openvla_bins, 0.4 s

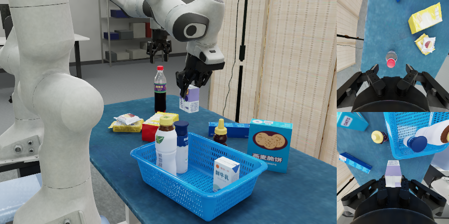R 73 -68 1134, -17 79 58, -86 17 -48, 37. L -43 -248 1606, -1 95 32, -70 22 -68, 85. Camera 552, 1 -95 -33

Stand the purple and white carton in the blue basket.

124 126 81 128 107 121 1 128 128 128 128 128 128 255
